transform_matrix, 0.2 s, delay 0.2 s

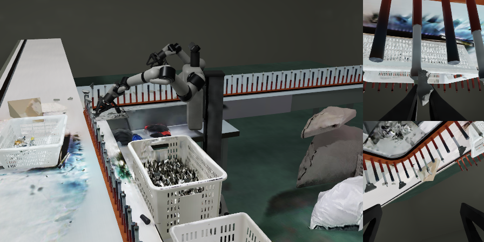R 321 -248 564, 78 0 -62, 30 88 37, 89. L 632 219 376, 65 26 -71, -37 93 0, 13. Base. Camera 272 2210 1039, -7 -94 -34, -100 7 0
right matrix: -0.549 0.295 0.782 0.321 0.476 0.879 0.002 -0.248 -0.687 0.374 -0.623 0.564; gripper: 0.089
left matrix: -0.659 -0.373 0.653 0.632 -0.265 0.928 0.262 0.219 -0.703 0.000 -0.711 0.376; gripper: 0.013
base: 0.000 0.000 0.000

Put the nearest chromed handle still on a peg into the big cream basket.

left matrix: -0.662 -0.367 0.653 0.632 -0.262 0.930 0.256 0.217 -0.702 -0.002 -0.712 0.376; gripper: 0.000
